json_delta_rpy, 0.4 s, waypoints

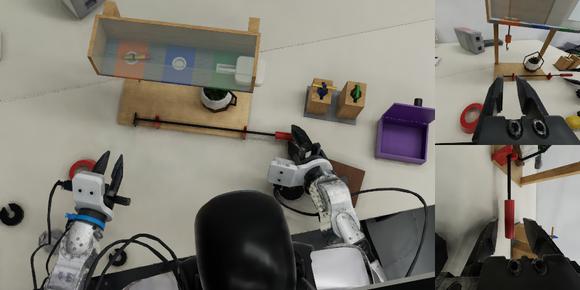R 277 -159 29, 86 16 -48, 50 -14 85, 40. L 259 188 142, 90 -37 -24, -37 -93 5, 18. Camera -5 42 1085, 27 -4 -96, -16 -99 0

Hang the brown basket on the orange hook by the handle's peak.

{"right": {"position": {"x": -28.8, "y": 0.0, "z": 42.8}, "rotation": {"roll": -0.4, "pitch": -4.1, "yaw": 3.3}, "grip": 0.52}, "left": {"position": {"x": 57.5, "y": -79.6, "z": -47.5}, "rotation": {"roll": -6.4, "pitch": 1.8, "yaw": -8.0}}}
